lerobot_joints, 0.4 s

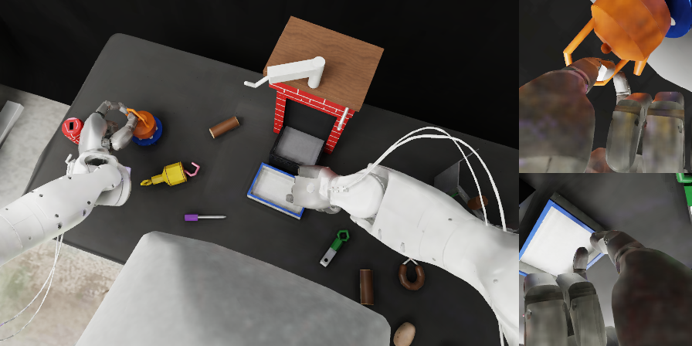R joints 98 -22 -47 74 -128 -23 18, 426 -58 53, 18 -3 -98, -20 -98 -1, 12, tips -42 -88 192, -40 -103 191, -22 -78 96, -3 -81 91, 17 -87 82. L joints 35 -51 29 72 -53 -55 -7, 510 406 90, 81 -28 -51, 29 96 -6, 4, tips -35 96 187, -36 106 188, -17 82 97, 2 84 90, 22 86 82. Camera 197 -12 875, 30 9 -95, 28 -96 0
{"right_j1.pos": 97.9, "right_j2.pos": -22.0, "right_j3.pos": -46.8, "right_j4.pos": 73.6, "right_j5.pos": -128.4, "right_j6.pos": -22.7, "right_j7.pos": 17.7, "right_grip.pos": 12, "right_thumb_x.pos": -42.2, "right_thumb_y.pos": -87.6, "right_thumb_z.pos": 191.6, "right_index_x.pos": -40.3, "right_index_y.pos": -102.8, "right_index_z.pos": 190.6, "right_middle_x.pos": -22.4, "right_middle_y.pos": -77.5, "right_middle_z.pos": 95.9, "right_ring_x.pos": -3.2, "right_ring_y.pos": -81.5, "right_ring_z.pos": 91.0, "right_little_x.pos": 16.5, "right_little_y.pos": -86.8, "right_little_z.pos": 82.2, "left_j1.pos": 35.2, "left_j2.pos": -51.1, "left_j3.pos": 28.6, "left_j4.pos": 71.6, "left_j5.pos": -53.3, "left_j6.pos": -55.3, "left_j7.pos": -7.2, "left_grip.pos": 4, "left_thumb_x.pos": -35.2, "left_thumb_y.pos": 95.9, "left_thumb_z.pos": 187.0, "left_index_x.pos": -36.0, "left_index_y.pos": 106.0, "left_index_z.pos": 187.7, "left_middle_x.pos": -16.6, "left_middle_y.pos": 81.8, "left_middle_z.pos": 97.2, "left_ring_x.pos": 1.8, "left_ring_y.pos": 83.6, "left_ring_z.pos": 90.2, "left_little_x.pos": 22.1, "left_little_y.pos": 85.8, "left_little_z.pos": 82.1}

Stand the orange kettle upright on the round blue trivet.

{"right_j1.pos": 97.9, "right_j2.pos": -22.0, "right_j3.pos": -46.8, "right_j4.pos": 73.6, "right_j5.pos": -128.4, "right_j6.pos": -22.7, "right_j7.pos": 17.7, "right_grip.pos": 15, "right_thumb_x.pos": -42.0, "right_thumb_y.pos": -88.0, "right_thumb_z.pos": 191.4, "right_index_x.pos": -40.2, "right_index_y.pos": -102.4, "right_index_z.pos": 190.4, "right_middle_x.pos": -22.4, "right_middle_y.pos": -77.6, "right_middle_z.pos": 95.9, "right_ring_x.pos": -3.2, "right_ring_y.pos": -81.5, "right_ring_z.pos": 91.0, "right_little_x.pos": 16.5, "right_little_y.pos": -86.8, "right_little_z.pos": 82.1, "left_j1.pos": 35.3, "left_j2.pos": -51.0, "left_j3.pos": 28.6, "left_j4.pos": 71.6, "left_j5.pos": -53.3, "left_j6.pos": -55.2, "left_j7.pos": -7.3, "left_grip.pos": 23, "left_thumb_x.pos": -39.1, "left_thumb_y.pos": 89.0, "left_thumb_z.pos": 191.6, "left_index_x.pos": -38.2, "left_index_y.pos": 112.6, "left_index_z.pos": 191.2, "left_middle_x.pos": -16.6, "left_middle_y.pos": 81.8, "left_middle_z.pos": 97.2, "left_ring_x.pos": 1.8, "left_ring_y.pos": 83.6, "left_ring_z.pos": 90.2, "left_little_x.pos": 22.1, "left_little_y.pos": 85.8, "left_little_z.pos": 82.1}
